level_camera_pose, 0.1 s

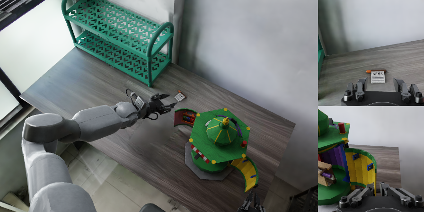R 324 909 200, 34 50 80, 92 0 -39, 14. L 61 1024 653, 69 45 57, 63 3 -78, 55. Camera 1073, 0 86 52, 100 0 0
R581727300534550580592500461014 L515756413569545557563503422055

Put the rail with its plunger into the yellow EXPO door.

L515758413568545558564501423056
